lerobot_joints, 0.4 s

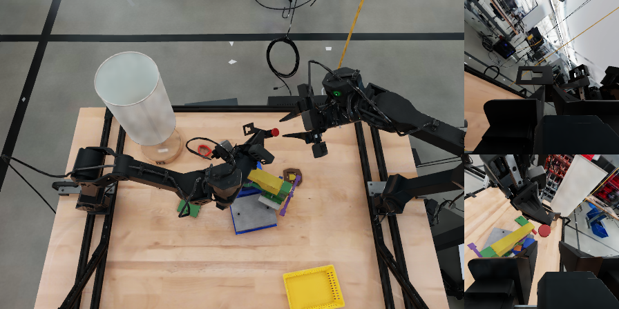R joints -28 72 72 -36 -22 -44, 125 -110 316, 4 82 -57, 89 23 40, 33. L joints -4 112 78 37 -67 -55, 111 -44 303, 88 -47 0, -26 -48 84, 10. Camera -271 15 1049, 40 1 -92, 1 -100 -1
{"right_j1.pos": -28.3, "right_j2.pos": 72.5, "right_j3.pos": 72.1, "right_j4.pos": -36.3, "right_j5.pos": -21.9, "right_j6.pos": -43.8, "right_grip.pos": 41, "left_j1.pos": -4.2, "left_j2.pos": 112.5, "left_j3.pos": 77.6, "left_j4.pos": 36.6, "left_j5.pos": -66.9, "left_j6.pos": -54.6, "left_grip.pos": 12}

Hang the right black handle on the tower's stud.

{"right_j1.pos": -28.3, "right_j2.pos": 72.5, "right_j3.pos": 72.1, "right_j4.pos": -36.3, "right_j5.pos": -21.9, "right_j6.pos": -43.8, "right_grip.pos": 41, "left_j1.pos": -3.7, "left_j2.pos": 114.2, "left_j3.pos": 79.2, "left_j4.pos": 38.2, "left_j5.pos": -67.6, "left_j6.pos": -54.1, "left_grip.pos": 0}
